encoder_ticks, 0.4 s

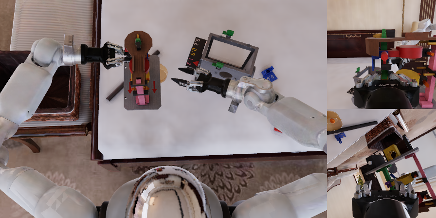R joints 31 23 -88 107 -81 -5 30, 485 -51 342, 37 91 -19, -81 41 41, 62. L joints -5 -32 40 -80 -70 0 66, 522 84 401, 4 -99 -16, -100 -4 0, 16. Camera 51 11 1278, 31 -1 -95, 0 -100 1
2405,2306,1042,3269,1128,1991,2389,62,1989,1682,2508,1135,1256,2052,2795,16

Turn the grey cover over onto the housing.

2317,2362,1079,3171,1114,1873,2521,62,1964,1697,2456,1120,1250,2128,2797,0
